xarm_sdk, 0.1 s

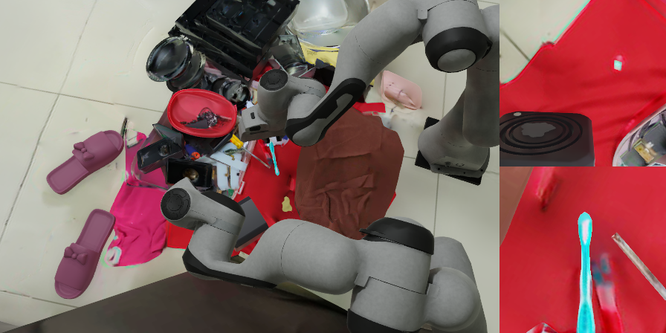R 504 -69 85, -9 15 -98, 86 50 0, 22. L 590 237 169, -11 -14 -98, 81 -59 0, 76. Camera 401 431 1376, 10 -29 -95, -94 -33 0
right.set_servo_cartesian([504.0, -68.7, 84.5, -180.0, -10.4, 120.3])
right.set_gripper_position(245)
left.set_servo_cartesian([590.2, 236.6, 168.7, -179.9, 10.4, 53.9])
left.set_gripper_position(830)

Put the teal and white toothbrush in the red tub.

right.set_servo_cartesian([487.4, -41.0, 57.0, -179.9, -9.9, 120.7])
right.set_gripper_position(251)
left.set_servo_cartesian([590.2, 236.6, 168.7, -179.8, 10.4, 53.9])
left.set_gripper_position(849)
